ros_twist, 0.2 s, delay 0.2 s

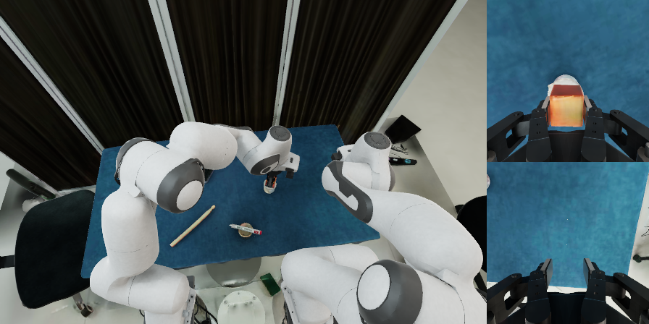R 286 -400 193, 0 0 -100, 15 -99 0, 39. L 401 -164 89, -1 1 -100, -95 33 1, 36. Camera -112 -14 1137, 50 -3 -86, -8 -100 0

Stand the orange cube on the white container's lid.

right_twist: {linear: {x: 0.000, y: 0.000, z: 0.000}, angular: {x: 0.00, y: 0.00, z: 0.00}}
right_gripper: {position: 0.040}
left_twist: {linear: {x: 0.001, y: 0.002, z: -0.001}, angular: {x: 0.01, y: 0.01, z: -0.01}}
left_gripper: {position: 0.066}
